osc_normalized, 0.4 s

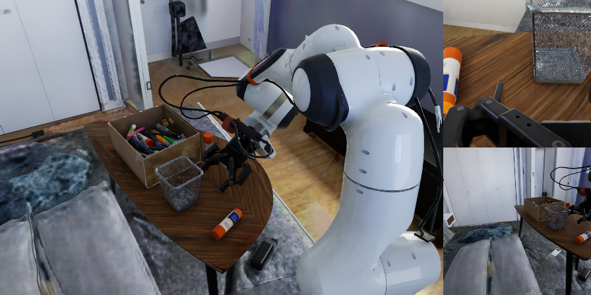R 457 28 42, -11 90 -43, 99 11 -1, 88. Camera -141 433 739, 63 -47 -62, -59 -80 1

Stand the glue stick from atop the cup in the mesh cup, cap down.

[-0.303, -0.109, 0.002, 0.044, 0.010, 0.101, -0.36]
